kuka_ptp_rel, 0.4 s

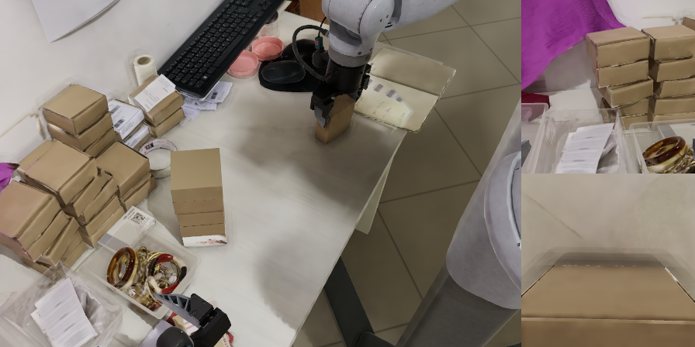R joints 128 30 -154 -108 144 28 -75, 331 -229 50, 0 1 -100, -29 -96 -1, 72. L joints 145 -57 -119 -122 -40 4 -14, 348 348 187, 94 -17 -30, -17 -98 0, 83. Camera 107 471 762, 31 -54 -78, -87 -50 0

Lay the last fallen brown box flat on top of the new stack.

R: PTP_REL {A1 1.53, A2 0.19, A3 0.64, A4 -3.72, A5 1.07, A6 -1.80, A7 -2.55}
R: GRIP(61.6)
